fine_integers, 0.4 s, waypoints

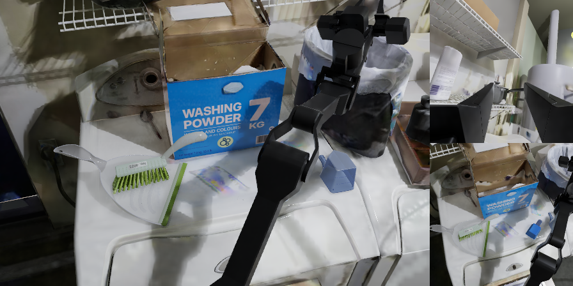R 493 -456 376, 65 -53 54, -72 -67 20, 36. Camera -249 49 681, 74 -15 -65, -20 -98 0
49295,-45597,37628,11875,-2711,19921,3582

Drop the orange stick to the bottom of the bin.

48166,-44556,37881,11882,-2714,19919,3537
